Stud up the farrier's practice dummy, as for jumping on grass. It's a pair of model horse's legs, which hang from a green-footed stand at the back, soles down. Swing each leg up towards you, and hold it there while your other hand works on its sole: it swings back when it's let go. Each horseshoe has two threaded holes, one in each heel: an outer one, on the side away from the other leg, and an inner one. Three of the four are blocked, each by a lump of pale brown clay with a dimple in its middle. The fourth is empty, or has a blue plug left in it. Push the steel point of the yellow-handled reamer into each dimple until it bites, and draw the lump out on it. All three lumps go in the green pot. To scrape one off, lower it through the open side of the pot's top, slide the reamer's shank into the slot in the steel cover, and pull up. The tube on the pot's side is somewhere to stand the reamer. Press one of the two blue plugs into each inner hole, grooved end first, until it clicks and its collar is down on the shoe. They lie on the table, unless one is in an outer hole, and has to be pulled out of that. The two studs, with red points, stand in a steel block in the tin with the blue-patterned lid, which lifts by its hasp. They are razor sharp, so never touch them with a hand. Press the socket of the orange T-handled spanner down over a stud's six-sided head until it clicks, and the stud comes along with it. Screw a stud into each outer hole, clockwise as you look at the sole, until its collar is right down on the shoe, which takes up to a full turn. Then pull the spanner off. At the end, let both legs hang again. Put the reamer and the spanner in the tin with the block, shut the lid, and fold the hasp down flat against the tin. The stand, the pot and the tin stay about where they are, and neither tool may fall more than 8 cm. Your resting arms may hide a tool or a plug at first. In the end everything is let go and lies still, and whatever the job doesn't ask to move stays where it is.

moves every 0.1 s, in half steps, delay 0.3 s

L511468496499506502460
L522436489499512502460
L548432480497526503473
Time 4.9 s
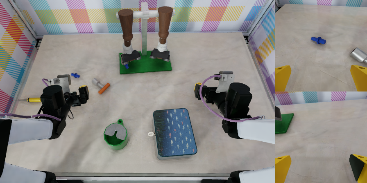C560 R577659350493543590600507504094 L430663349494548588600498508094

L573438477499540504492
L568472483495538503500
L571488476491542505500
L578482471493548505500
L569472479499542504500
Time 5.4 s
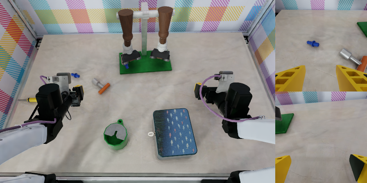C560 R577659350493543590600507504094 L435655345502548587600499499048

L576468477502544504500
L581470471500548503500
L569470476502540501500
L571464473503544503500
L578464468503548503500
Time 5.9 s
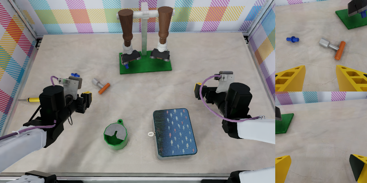C560 R577659350493543590600507504094 L446656339519555581597501476048

L569464476503542503500
L572462471504546501500
L576462464502548501500
L565462471503542500500
L569460463503544500500
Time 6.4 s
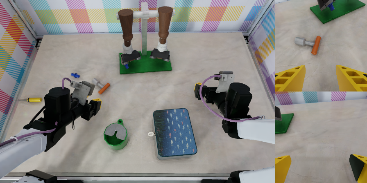C560 R577659350493543590600507504094 L458656333537558572589502454048

L572462456503548500500
L563464464503542500500
L565462458504546498500
L569464450503550500500
L560464458504542498500
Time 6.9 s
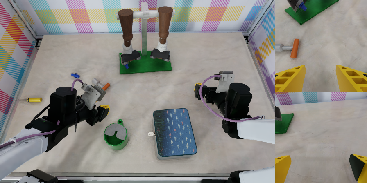C560 R577659350493543590600507504094 L469654325552561560575502434048

L562464453503544497500
L563464445501548498500
L555464455503542497500
L556466447503546497500
L558472439498548499500
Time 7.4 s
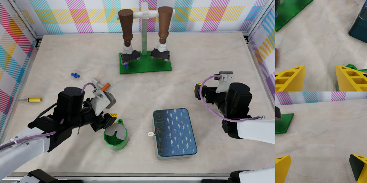C560 R577659350493543590600507504094 L479653317562564545557502418048

L550474448500542497500
L551476441498546499500
L549482437497546500500
L545484441496542499500
L543488450497536497500
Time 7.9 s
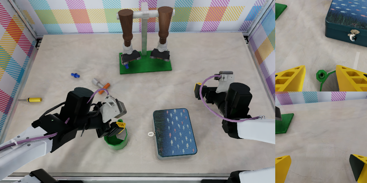C560 R577659350493543590600507504094 L488651308571565528536502407048

L541494459497530497500
L544494461497530497500
L534488474498522496500
L531486487499516494500
L529488493499512494500
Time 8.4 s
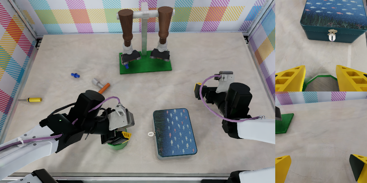C560 R577659350493543590600507504094 L494652299573567512517500401048

L533490494501510493500
L535486498502510491500
L536484504503508490500
L533486507503506490500
L533484507503504490500
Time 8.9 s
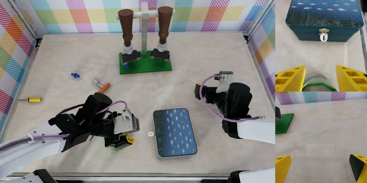C560 R577659350493543590600507504094 L497655296572569506511498401048

L531478507503504490500
L526478506505502491500
L521478506504502493500
L521478506504502493500
L518478507504502493500
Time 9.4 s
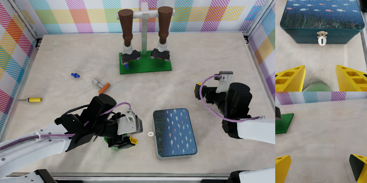C560 R577659350493543590600507504094 L500657296573569505509498400048

L518478507504502493500
L518478507504502493500
L518478507504502493500
L518478507504502493500
L515480507502502494500
L512486504
L507494501
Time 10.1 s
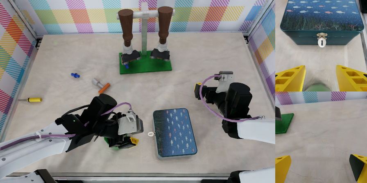C560 R577659350493543590600507504094 L501656296573568505508499400048

L503498497
L503498497
L503498497
L503498497
L503498497
L503498497
L503498497
L503498497
L503498497
L503498497
L503496497
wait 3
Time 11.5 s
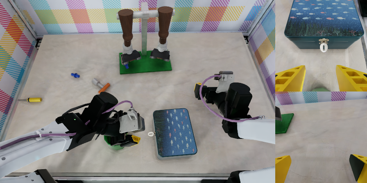C560 R577659350493543590600507504094 L502654297575566506508500400048

hold
L513504500
L525508497
L537512499
L537512505
L535512513503494500500
L530510517506492499500
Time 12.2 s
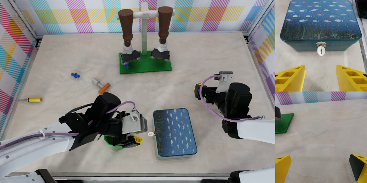C560 R577659350493543590600507504094 L505655295575566503506498400048

L520508519507492501500
L516508518507492501500
L513510519507492501500
L512512517506492502500
L512514517506492502500
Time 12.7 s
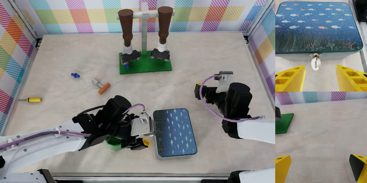C560 R577659350493543590600508504094 L512657294576566501504496400048

L510512519506492502500
L510512519507492501500
L506508518507494501500
L505506517509494502500
L500504516507494504495
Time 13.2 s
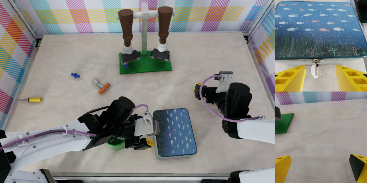C560 R577659350493543590600508504094 L514659295576565501505496400048

L500504516507494504495
L497506516506494502492
L496508515505494504492
L496508515505494504492
L494508513505494504492
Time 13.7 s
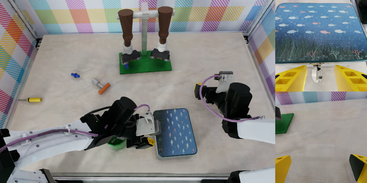C560 R577659350493543590600508504094 L515659295576565502505497400042

L494506513505494504492
L496506515505494504492
L496506515506494502492
L496506512505494504492
L495506509503496503492
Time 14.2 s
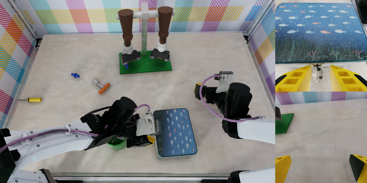C560 R577659350493543590600508504094 L515659295576565502505497400027

L495506506503496503492
L496506505502496501493
L496506505502496501495
L496506505502498501495
L496506505502498501506
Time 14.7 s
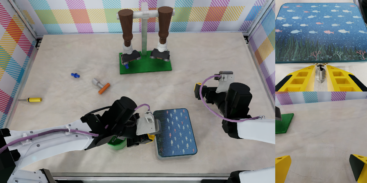C560 R577659350493543590600508504094 L515659296576565504506499400016

L496506505
L496506505
L496506505
L496506505
L496506505
L496506505
L496506505
L497506503
L496506502
L499484502501498506500
L502464501501498508500
L506446502500498513500
L507428504501498514500
